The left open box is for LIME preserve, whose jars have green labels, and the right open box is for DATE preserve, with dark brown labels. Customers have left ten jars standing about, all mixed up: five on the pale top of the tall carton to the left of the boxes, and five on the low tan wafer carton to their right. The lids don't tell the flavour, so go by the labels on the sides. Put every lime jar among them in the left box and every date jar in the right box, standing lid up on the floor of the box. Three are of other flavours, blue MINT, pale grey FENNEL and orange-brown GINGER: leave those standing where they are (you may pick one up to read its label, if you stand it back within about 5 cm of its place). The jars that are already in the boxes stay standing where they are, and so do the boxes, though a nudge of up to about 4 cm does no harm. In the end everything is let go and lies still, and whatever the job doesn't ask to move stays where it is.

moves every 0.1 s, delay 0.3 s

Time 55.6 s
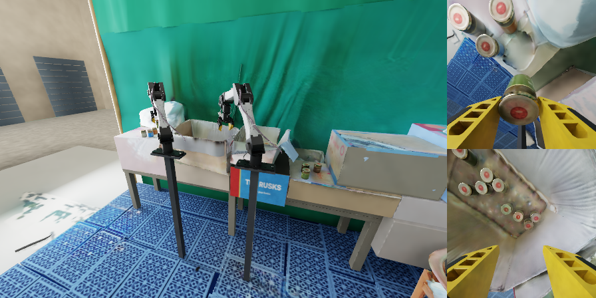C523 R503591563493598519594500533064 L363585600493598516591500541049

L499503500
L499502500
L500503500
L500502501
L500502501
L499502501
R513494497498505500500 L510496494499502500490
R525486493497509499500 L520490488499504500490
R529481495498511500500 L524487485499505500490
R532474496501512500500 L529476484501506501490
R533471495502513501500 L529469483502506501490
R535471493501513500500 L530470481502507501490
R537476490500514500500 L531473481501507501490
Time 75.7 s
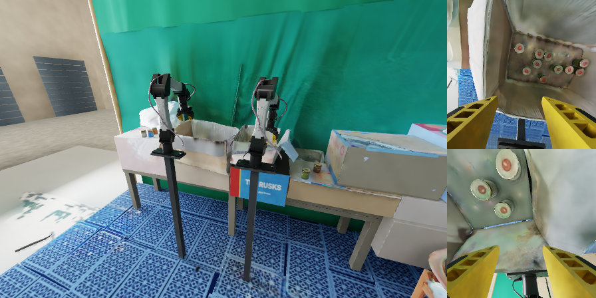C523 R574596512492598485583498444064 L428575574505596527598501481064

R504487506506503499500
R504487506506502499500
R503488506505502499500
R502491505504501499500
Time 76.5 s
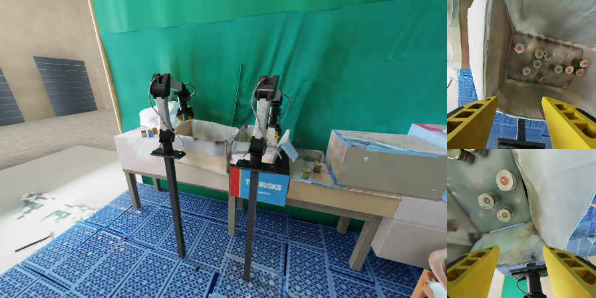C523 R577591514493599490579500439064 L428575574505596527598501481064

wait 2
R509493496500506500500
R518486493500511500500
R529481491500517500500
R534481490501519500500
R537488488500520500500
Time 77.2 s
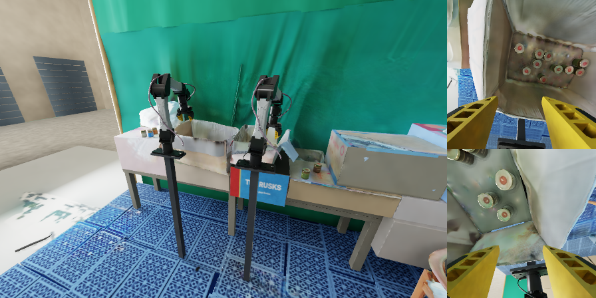C523 R578589513492599490577500436064 L428575574505596527598501481064

R537496486499519501500
R537504485498519502500
R537511485498519503500
R536516485498519504500
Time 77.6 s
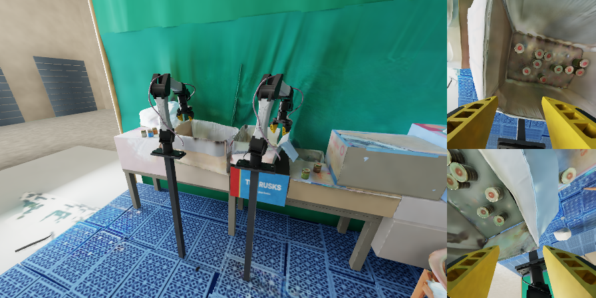C523 R590582508492600495561501420064 L428575574505596527598501481064

R536518485498518504500
R535523487498518504500
R534527488499518503500
R533533490499519503500
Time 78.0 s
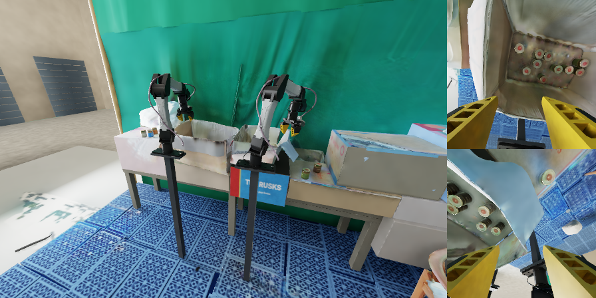C523 R603582502490599497541501409064 L428575574505596527598501481064

R531536490499519503500
R529539492498518503500
R526540492498518503500
R526541493499518503500
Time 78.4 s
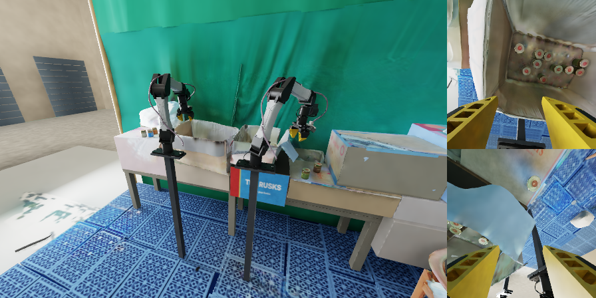C523 R615588497489599500521502402064 L428575574505596527598501481064

R525542492499519503500
R525544492499519504500
R523545492498519504500
R518548495498518503500
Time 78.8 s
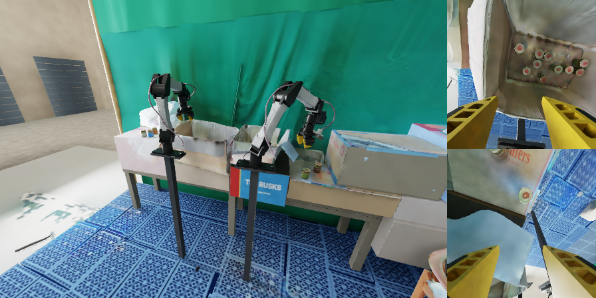C523 R625599494489599502502502400064 L428575574505596527598501481064

R513548498498517502500
R507546499498515503500
R500540498497512505500
R494538497497509505500
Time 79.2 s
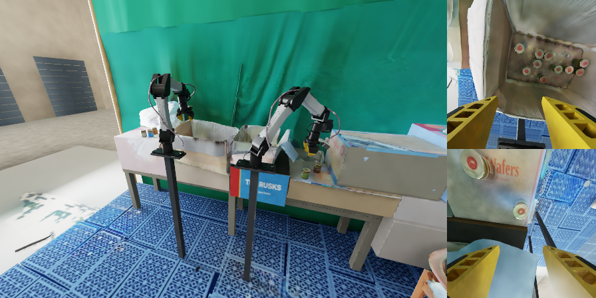C523 R634610492490599504482503402064 L428575574505596527598501481064

R492535498497506504500
R489533498497505504500
R485534497497503506500
R484533496496502507500
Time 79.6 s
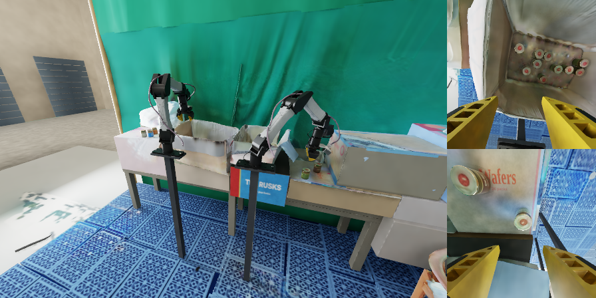C523 R637618493493600506471503404064 L428575574505596527598501481064

R484531496496501506500
R485530496497501506500
R485530496497500506500
R485530496496500506500
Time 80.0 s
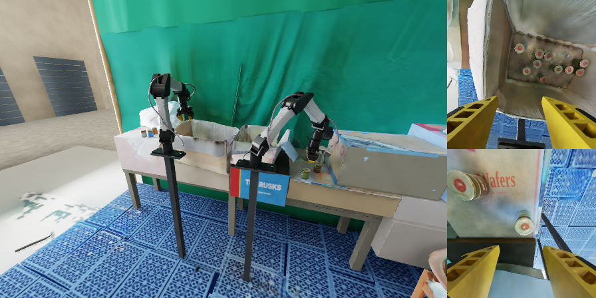C523 R638621493493600506467504406064 L428575574505596527598501481064

R484528496496500506500
R485525495497500506500
R485523495497500506500
R485522496497499506500
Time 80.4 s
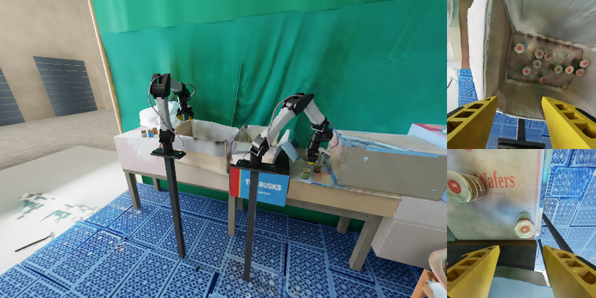C523 R638624493494600506465504406064 L428575574505596527598501481064

R485522496497499506500
R485522496497499506500
R487518496497499505500
R493510498498499503500
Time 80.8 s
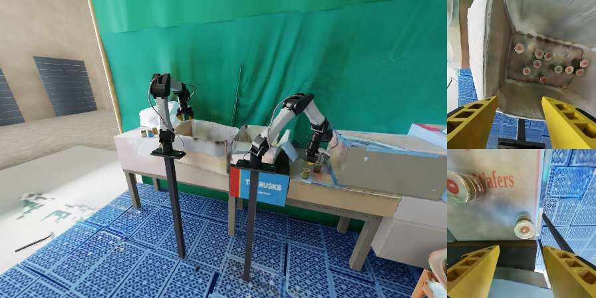C523 R637625493493600506465503406064 L428575574505596527598501481064

R499502500
hold
hold
hold
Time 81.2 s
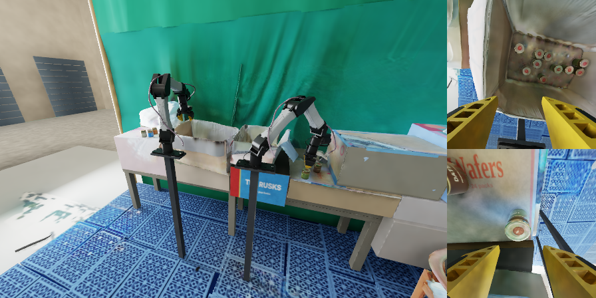C523 R634630491488599504465499406064 L428575574505596527598501481064

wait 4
R502499501
R502499501
R504513502
R506526503
R503534502
R500534500
R500520500
R500508500
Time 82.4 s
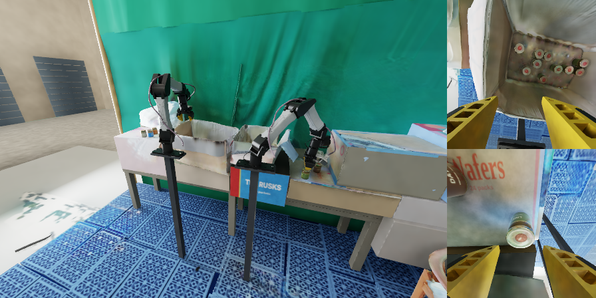C523 R635636492488599504465500406064 L428575574505596527598501481064

hold
hold
hold
hold
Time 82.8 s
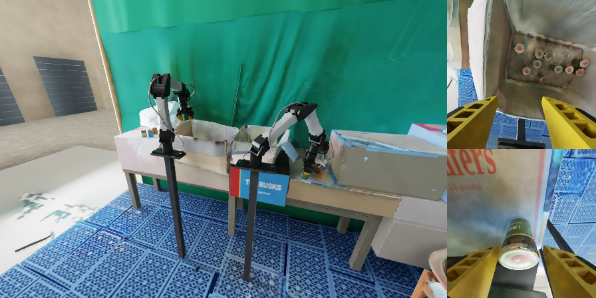C523 R634643492487599504465499406064 L428575574505596527598501481064

hold
hold
R500500500500500500472
R500500500500500500472
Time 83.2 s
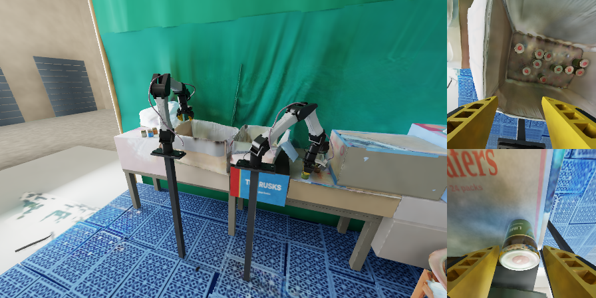C523 R635643492488599504465499406064 L428575574505596527598501481064

R500500500500500500487
R500500499500500500489
R500490499499500498489
R500481499498500497489
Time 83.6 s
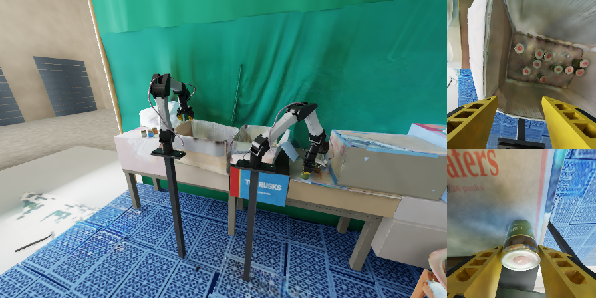C523 R635643493488599504465500406048 L428575574505596527598501481064

R500465499498500494490
R502449500498500492490
R507430501499499490490
R508421501499498489490
R503420501500495491490
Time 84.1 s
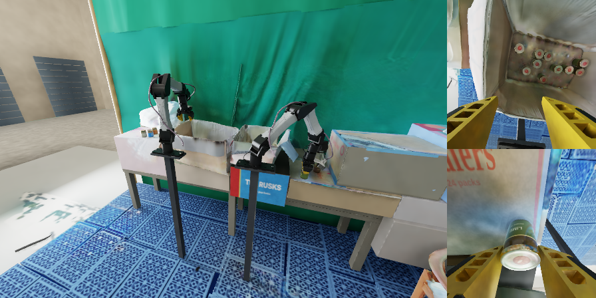C523 R633640492488599502467498406048 L428575574505596527598501481064

R499422501500492493490
R494425504501489494490
R495424508502486492490
R489423514503484491490
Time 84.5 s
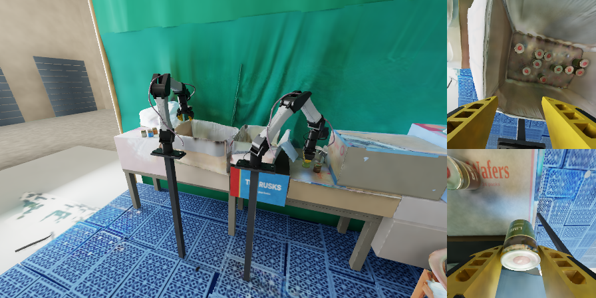C523 R631619492492600500469498405048 L428575574505596527598501481064

R484424517503484490490
R477430519503483491490
R472435520504483492490
R483453514503489493490
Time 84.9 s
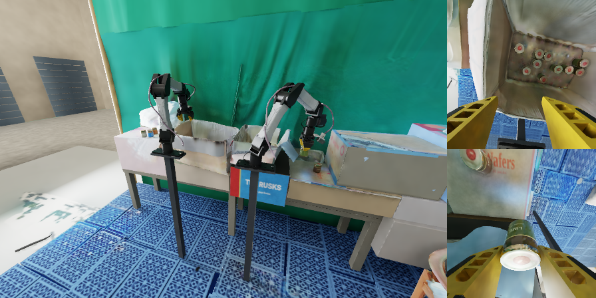C523 R625600494492600499483497402048 L428575574505596527598501481064

R496469508503494493490
R505481502503498494490
R505485499502499495490
R504485499502500496490
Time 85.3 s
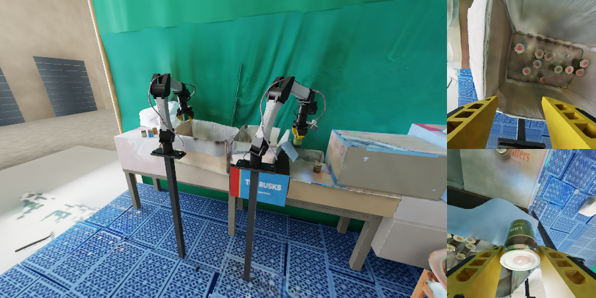C523 R615585500495600499498499400048 L428575574505596527598501481064

R504485498501500496490
R504486499502500496490
R504488499502500496490
R503493499
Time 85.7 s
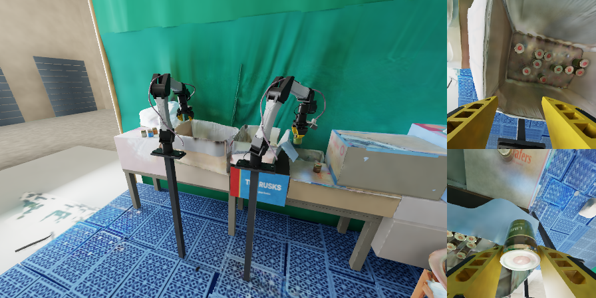C523 R615584500496600500499500400048 L428575574505596527598501481064

R501498500
hold
R500502500
hold
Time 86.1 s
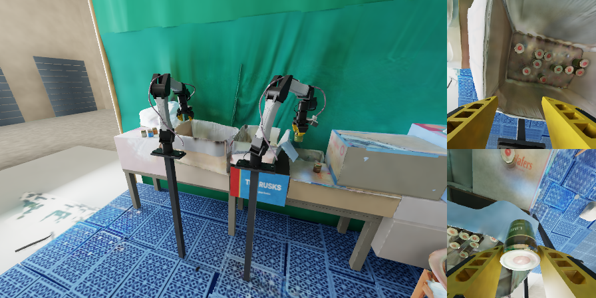C523 R616580501500600502500502400048 L428575574505596527598501481064

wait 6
R484491506499495500490
R469481513499491500490
R462474518500488499490
R462471521503488497490
R465474518503489497490
R464478517502490498490
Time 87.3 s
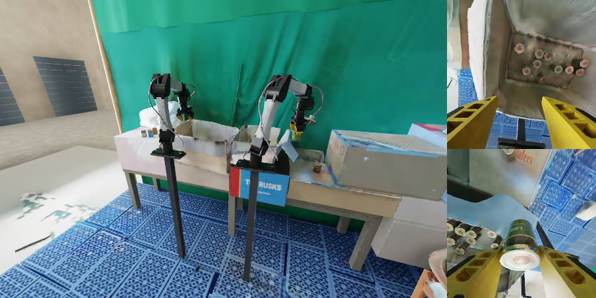C523 R611578502497600499506499400048 L428575574505596527598501481064

R463482517502490499490
R463483518502491499490
R462485518502492499490
R461487518502492499490
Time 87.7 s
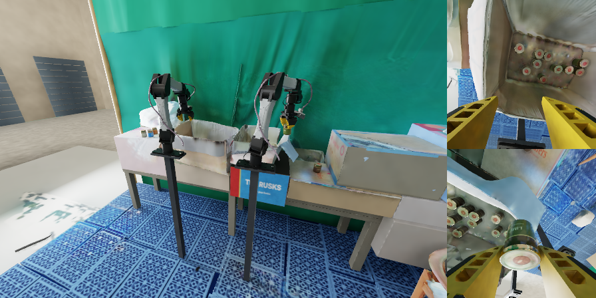C523 R598571508499600500521500402048 L428575574505596527598501481064

R461488519502492500490
R460490518502493500490
R460491518502493500490
R460492517502493500490
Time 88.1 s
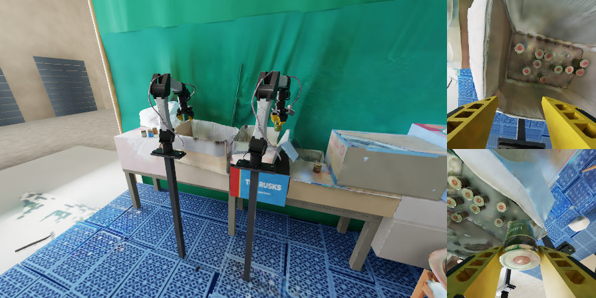C523 R585567514499600500534500406048 L428575574505596527598501481064

R459493517502493500490
R459494518502494501490
R459495518502494501490
R459497518502494501490
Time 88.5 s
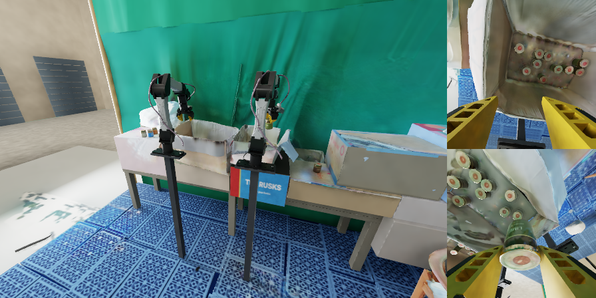C523 R572565520499600499545500411048 L428575574505596527598501481064

R458500518500493502490
R458503518499493502490
R459506519498493502490
R458508519497493503490
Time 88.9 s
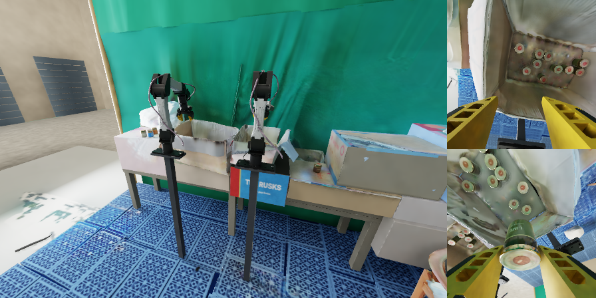C523 R558563526500600502555502417048 L428575574505596527598501481064

R458508519498493503490
R457509518498493503490
R456510518498493503490
R456511518497493503490
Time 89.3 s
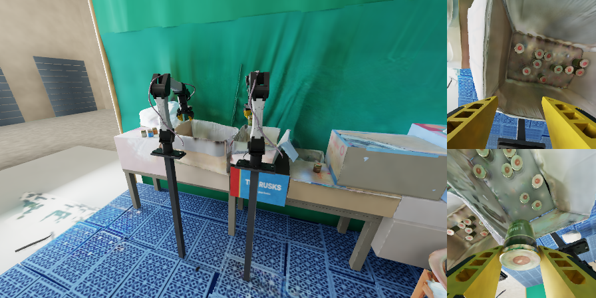C523 R545563532499600502564502424048 L428575574505596527598501481064

R456513517497492502490
R456515517497492502490
R456515516497492503490
R457518516496492503490
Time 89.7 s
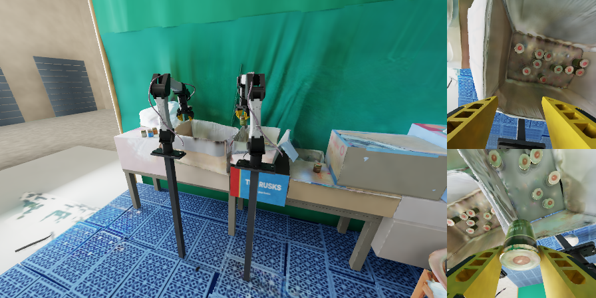C523 R532564538499600503573503431048 L428575574505596527598501481064

R457521515496491503490
R457524514496490502490
R459529512495490502490
R461532511495489502490
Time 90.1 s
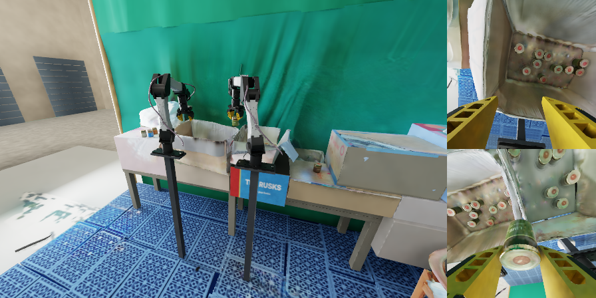C523 R519567544498600502580503440048 L428575574505596527598501481064

R464535509495489502490
R466539508495488502490
R468541507496487502490
R470543506496487502490
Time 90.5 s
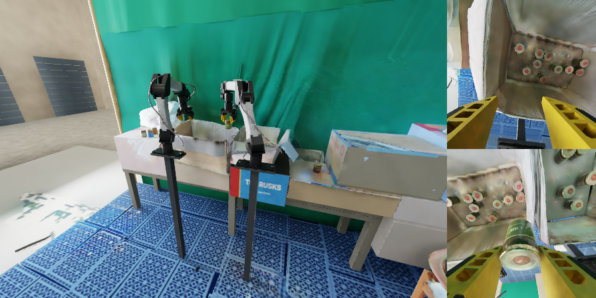C523 R507574548498600499586501449048 L428575574505596527598501481064

R474546502495487502490
R477550499494487501490
R480553495493487501490
R483558491492487500490
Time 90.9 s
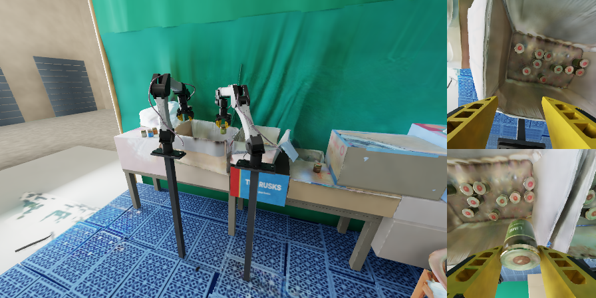C523 R498585552498600498591501460048 L428575574505596527598501481064

R486561488491487499490
R487560487491488499490
R490560485491488499490
R491560485492488500490
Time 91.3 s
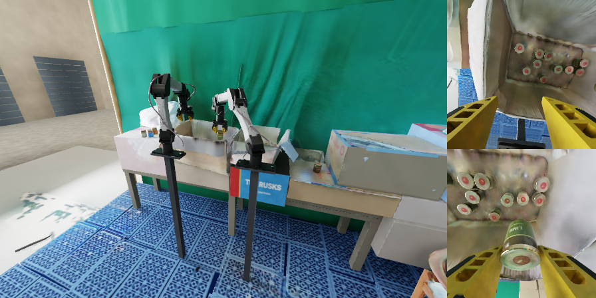C523 R493597554497600498596502471048 L428575574505596527598501481064

R493560483492488499490
R494561482491489499490
R495561482491490499490
R497561482492491499490
